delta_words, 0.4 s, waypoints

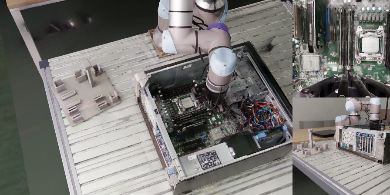R 247 1136 623, 5 100 2, -33 0 95, 0. Camera 1184, 0 86 51, 100 0 0

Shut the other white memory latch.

R right 3 up 70 near 2 tipleft 1 open 40
